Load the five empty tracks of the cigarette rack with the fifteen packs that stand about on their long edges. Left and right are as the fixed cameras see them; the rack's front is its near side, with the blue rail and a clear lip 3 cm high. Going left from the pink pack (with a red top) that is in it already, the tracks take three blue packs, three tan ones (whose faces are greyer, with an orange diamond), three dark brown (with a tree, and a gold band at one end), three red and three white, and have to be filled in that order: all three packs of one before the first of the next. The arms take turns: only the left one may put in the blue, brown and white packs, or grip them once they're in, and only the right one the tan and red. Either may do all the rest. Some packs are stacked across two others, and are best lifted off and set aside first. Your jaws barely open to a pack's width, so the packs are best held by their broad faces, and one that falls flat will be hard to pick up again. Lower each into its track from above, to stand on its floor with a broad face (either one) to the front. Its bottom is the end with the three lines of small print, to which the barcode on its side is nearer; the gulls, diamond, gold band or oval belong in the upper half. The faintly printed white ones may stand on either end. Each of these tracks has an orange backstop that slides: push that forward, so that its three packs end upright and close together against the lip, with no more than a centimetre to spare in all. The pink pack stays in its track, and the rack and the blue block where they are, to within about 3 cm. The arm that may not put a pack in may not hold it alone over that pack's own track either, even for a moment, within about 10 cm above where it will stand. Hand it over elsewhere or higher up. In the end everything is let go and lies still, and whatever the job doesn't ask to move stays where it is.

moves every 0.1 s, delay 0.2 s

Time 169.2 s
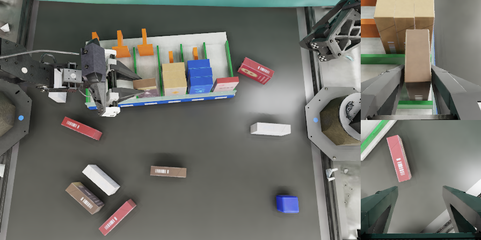C578 R569620323471590533568495573042 L480649304588545512513499401019

hold
L500499502
L500499502
hold
L498494501
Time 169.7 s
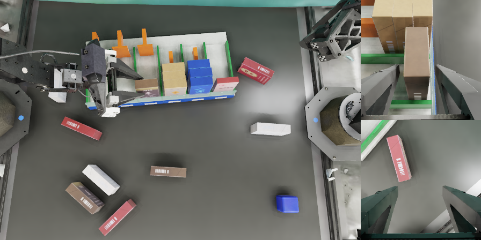C578 R569620323471590533568495573042 L480649304588545511513499401032

L497488501
L493477501
L490469500
L492463486502504499500
L496460471503508498500
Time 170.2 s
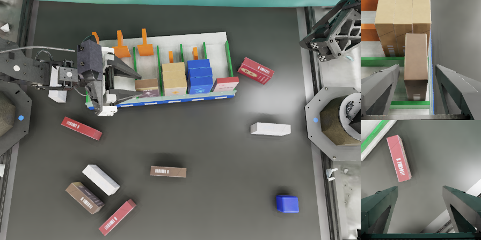C578 R569620323471590533568495573042 L479644303588545511513498401032

L495464448503514498510
L493466431503519498510
L481478425502522499506
L471489425501523500500
L458506432501523503500
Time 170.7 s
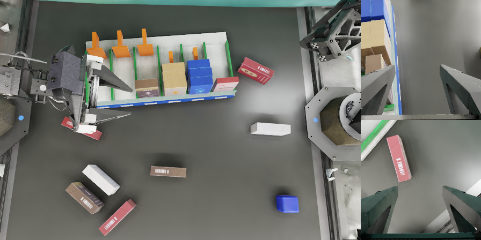C578 R569620323471590533568495573042 L476629285590544496495501400041

L451517437502522505500
L445528444503523506500
L442534448502523507500
L444540457503522507500
L446542463504521507500
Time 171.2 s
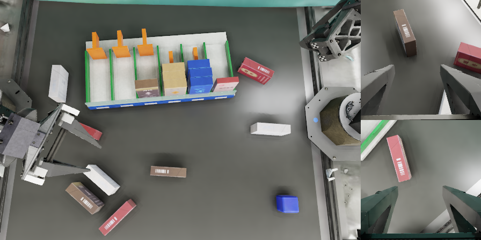C578 R569620323471590533568495573042 L458633255581548467461502408042

L460539474503515507500
L473536483503510506500
L487526492502505504500
L495517496501502502500
L498509499
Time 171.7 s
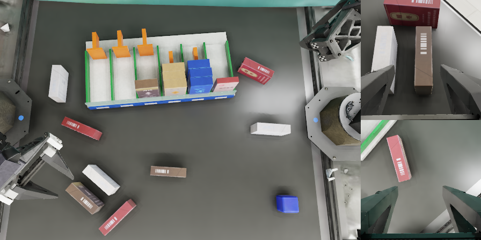C578 R569620323471590533568495573042 L441648242566556450439501421042

L498506500
L498505500
L498504500
L498504500
L498504500
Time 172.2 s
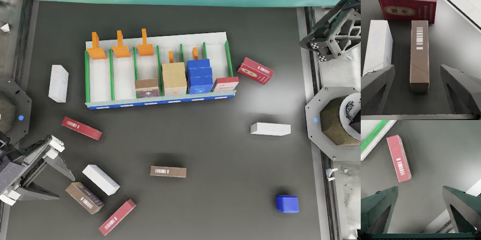C578 R569620323471590533568495573042 L440650241566556449439500421042

L498503500
hold
hold
hold
hold
